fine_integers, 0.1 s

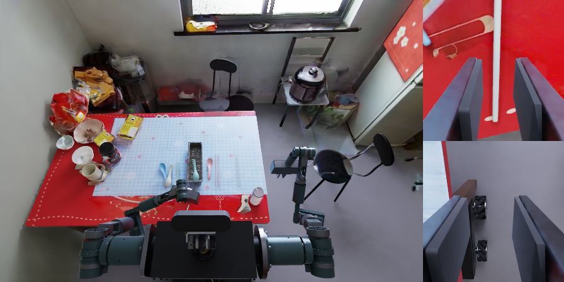R 427 -414 124, 1 2 -100, 0 -100 -2, 23. L 297 125 66, -1 0 -100, -30 -95 0, 17. Camera -90 -40 1320, 54 2 -84, 0 -100 -2
42726,-41411,12368,-31254,67,-173,2339,29723,12485,6620,31035,-4848,-108,1731

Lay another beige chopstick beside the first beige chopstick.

42734,-41405,12374,-31252,64,-165,2287,29860,12333,4330,31013,-4854,-120,1625
